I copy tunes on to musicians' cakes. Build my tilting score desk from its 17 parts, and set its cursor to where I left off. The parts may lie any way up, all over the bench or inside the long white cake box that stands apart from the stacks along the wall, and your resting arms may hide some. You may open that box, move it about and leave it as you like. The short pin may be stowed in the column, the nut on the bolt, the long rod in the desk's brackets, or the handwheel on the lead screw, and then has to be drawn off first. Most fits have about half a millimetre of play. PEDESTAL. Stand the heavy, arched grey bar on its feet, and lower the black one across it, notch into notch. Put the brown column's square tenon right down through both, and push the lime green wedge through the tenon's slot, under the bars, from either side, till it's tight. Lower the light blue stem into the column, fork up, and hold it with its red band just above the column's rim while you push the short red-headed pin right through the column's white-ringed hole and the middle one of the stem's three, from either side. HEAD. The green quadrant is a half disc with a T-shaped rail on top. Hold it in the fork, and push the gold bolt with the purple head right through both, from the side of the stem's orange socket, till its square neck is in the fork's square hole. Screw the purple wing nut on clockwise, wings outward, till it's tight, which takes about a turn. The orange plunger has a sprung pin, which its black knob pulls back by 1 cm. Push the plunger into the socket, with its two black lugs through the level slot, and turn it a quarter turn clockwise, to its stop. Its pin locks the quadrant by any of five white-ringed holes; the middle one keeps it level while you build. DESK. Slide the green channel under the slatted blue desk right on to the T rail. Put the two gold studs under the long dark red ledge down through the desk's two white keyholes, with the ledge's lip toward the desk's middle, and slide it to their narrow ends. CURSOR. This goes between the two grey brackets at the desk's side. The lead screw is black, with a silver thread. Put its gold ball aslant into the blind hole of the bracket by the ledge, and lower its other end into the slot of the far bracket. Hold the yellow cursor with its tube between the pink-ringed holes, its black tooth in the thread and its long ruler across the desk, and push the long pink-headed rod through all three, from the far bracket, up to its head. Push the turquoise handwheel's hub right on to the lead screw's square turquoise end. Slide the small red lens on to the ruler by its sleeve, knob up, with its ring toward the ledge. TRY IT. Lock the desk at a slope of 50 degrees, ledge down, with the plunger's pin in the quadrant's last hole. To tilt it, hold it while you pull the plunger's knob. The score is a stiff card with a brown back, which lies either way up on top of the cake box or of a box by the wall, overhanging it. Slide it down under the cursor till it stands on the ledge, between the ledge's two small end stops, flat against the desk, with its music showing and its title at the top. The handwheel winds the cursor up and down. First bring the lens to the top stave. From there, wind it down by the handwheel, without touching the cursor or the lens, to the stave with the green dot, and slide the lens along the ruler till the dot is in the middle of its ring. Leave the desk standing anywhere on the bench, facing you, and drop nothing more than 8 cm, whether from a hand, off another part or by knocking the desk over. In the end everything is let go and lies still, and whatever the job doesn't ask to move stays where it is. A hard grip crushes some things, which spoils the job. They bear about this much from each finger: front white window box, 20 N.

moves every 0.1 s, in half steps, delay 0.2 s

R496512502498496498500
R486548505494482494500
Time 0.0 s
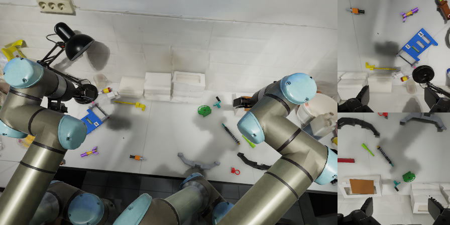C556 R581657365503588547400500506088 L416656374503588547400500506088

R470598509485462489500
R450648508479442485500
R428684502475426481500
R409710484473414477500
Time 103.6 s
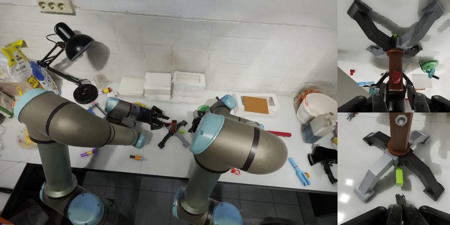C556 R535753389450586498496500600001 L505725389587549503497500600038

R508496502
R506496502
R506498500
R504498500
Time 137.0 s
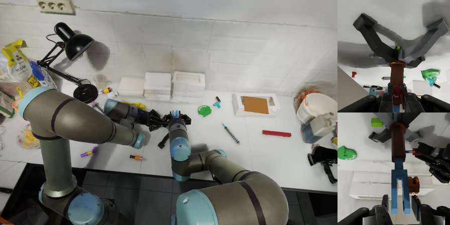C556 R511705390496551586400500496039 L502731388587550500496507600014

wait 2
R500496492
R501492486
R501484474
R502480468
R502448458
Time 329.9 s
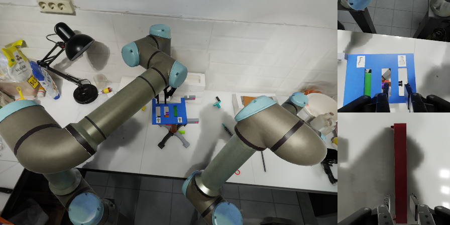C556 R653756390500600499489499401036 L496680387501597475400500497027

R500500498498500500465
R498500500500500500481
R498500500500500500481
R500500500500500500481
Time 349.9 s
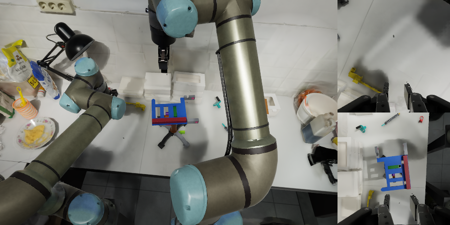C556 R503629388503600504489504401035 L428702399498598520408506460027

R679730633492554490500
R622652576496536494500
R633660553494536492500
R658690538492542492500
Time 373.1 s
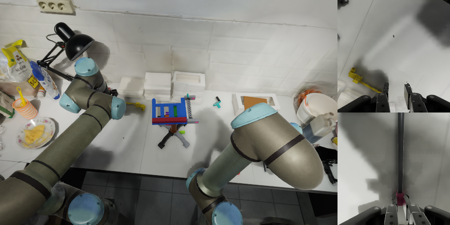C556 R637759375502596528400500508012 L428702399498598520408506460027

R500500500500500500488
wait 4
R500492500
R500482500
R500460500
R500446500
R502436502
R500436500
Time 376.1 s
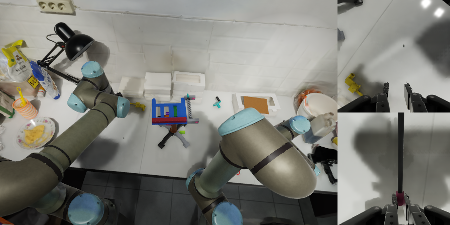C556 R637745375502596528400500508012 L433715400506599509417510445027

L506520508494492496500
L506522510494490494500
L511528511492488494500
L511528513492488492500
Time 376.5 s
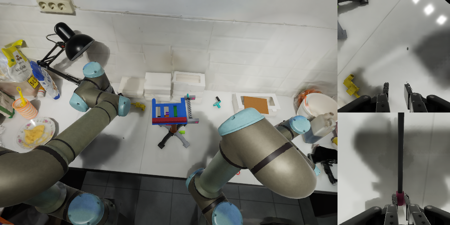C556 R637745375502596528400500508012 L435720401509599505421510440027

L511526515494488492500
L509524512494490494500
L509522514494490494500
L511522515492490494500
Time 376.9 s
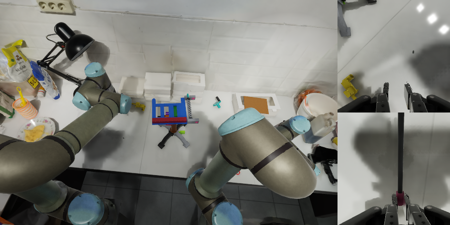C556 R637745375502596528400500508012 L437725403513599502426511434027

L511524519492488492500
L511524517492488492500
L509526518494488492500
L507518514496492494500
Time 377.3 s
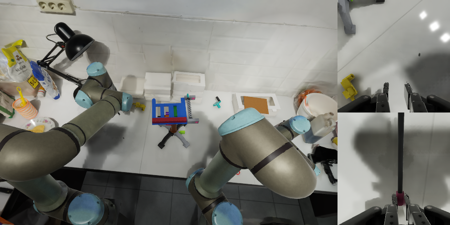C556 R637745375502596528400500508012 L439729406517599497431510428027

L507518516494490494500
L509516518492490492500
L511522521492486492500
L511522521492488492500
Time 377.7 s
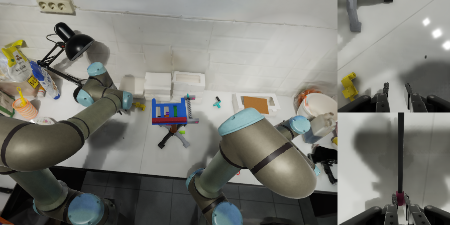C556 R637745375502596528400500508012 L440733409521598494436510424027

L509522524492486492500
L509520524492488492500
L509518524492486492500
L509518526492486492500
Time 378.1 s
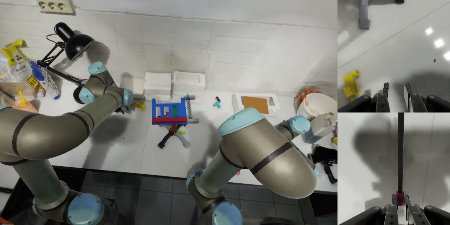C556 R637745375502596528400500508012 L442737413527596491443508418027

L509518528492486490500
L509516524492488492500
L509514526492488492500
L509514526492488492500
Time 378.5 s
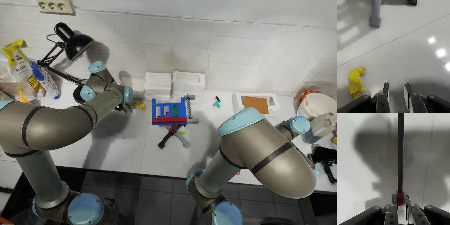C556 R637745375502596528400500508012 L444740418532594489450507413027

L509514530492486492500
L509514528492486492500
L507512526492488492500
L507512526492488492500
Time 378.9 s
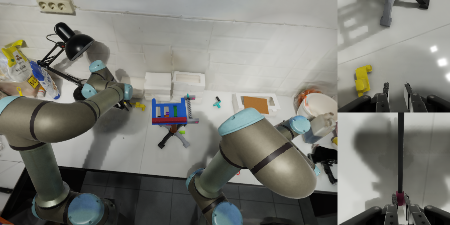C556 R637745375502596528400500508012 L446742423538592487458504409027

L507510528492488492500
L507508528492488492500
L507508524492490492500
L507506522494490494500
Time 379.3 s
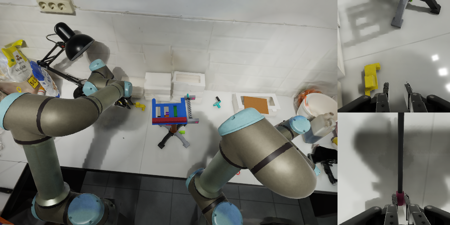C556 R637745375502596528400500508012 L447744428543589485465501406027

L505506520494492494500
L503504516496494496500
L503504514496494496500
L503504514496494498500
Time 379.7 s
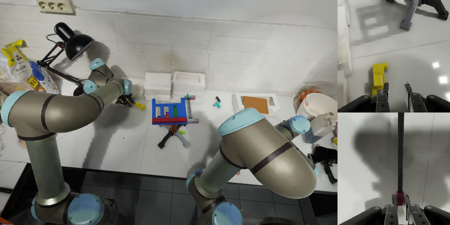C556 R637745375502596528400500508012 L448745431547587484470499405027

L503502516496494496500
L503502514496494496500
L503502512498494496500
L502504510
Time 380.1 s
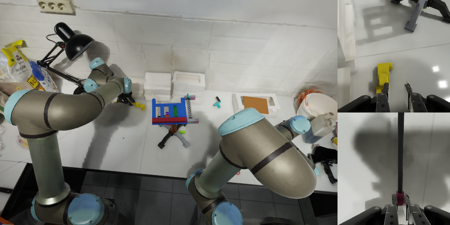C556 R637745375502596528400500508012 L449745434549585484473497404027

L502502510498496498500
L502502510
L502502508496496498500
L500502506
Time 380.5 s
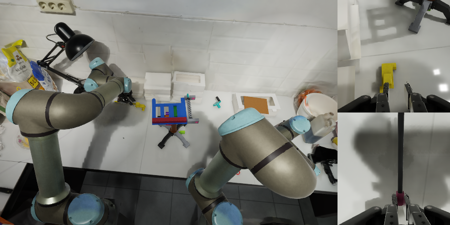C556 R637745375502596528400500508012 L449746435551585484476496403027

L500500506
L500500506498498498500
L500502506
L500502506498496498500
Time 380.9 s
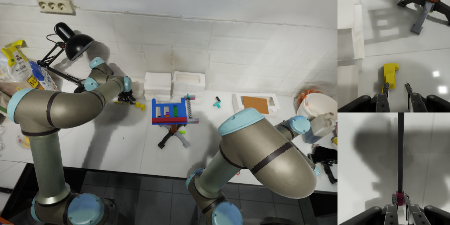C556 R637745375502596528400500508012 L450746436552584483476495403027

L500502506
L502502506
L502502506498498498500
L502500506
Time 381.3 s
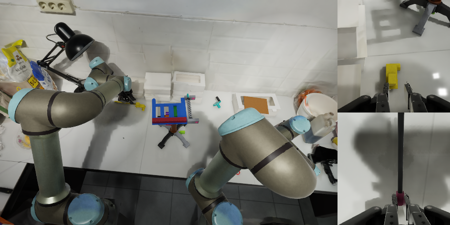C556 R637745375502596528400500508012 L450746437552584483478494403027

L500500506498498498500
L500502506500498498500
L500502506
L500502504
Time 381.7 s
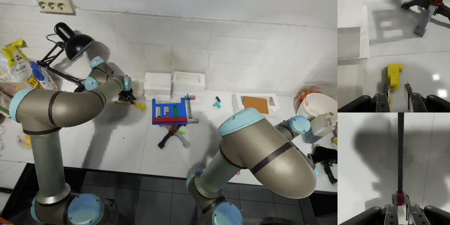C556 R637745375502596528400500508012 L450746438553583483479494402027

hold
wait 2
L510504498
L522508497
L524508495500498502500
